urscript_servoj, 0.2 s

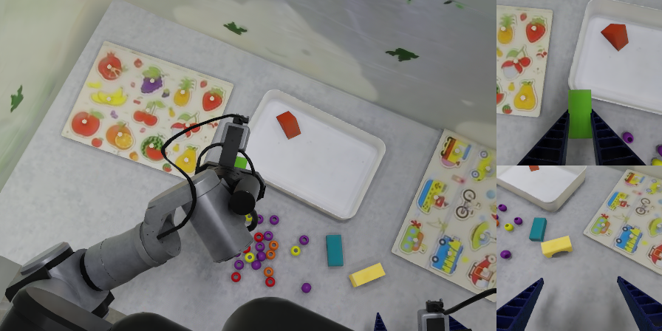R joints 18 -73 31 -137 -2 30 -45, 255 -217 82, 61 36 -71, 51 -86 0, 103. L joints -15 22 -28 -123 0 98 41, 364 167 80, 49 10 -87, 20 -98 0, 29. Camera 124 33 1119, 24 11 -96, 41 -91 0
servoj([0.3181, -1.2697, 0.5470, -2.3998, -0.0358, 0.5303, -0.7901]) # right
rq_move(1) # right
servoj([-0.2645, 0.3776, -0.4945, -2.1493, 0.0014, 1.7106, 0.7137]) # left
rq_move(184) # left

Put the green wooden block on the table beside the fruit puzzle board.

rq_move(0) # right
servoj([-0.1223, 0.4043, -0.5483, -2.1456, -0.0800, 1.5810, 0.6538]) # left
rq_move(214) # left
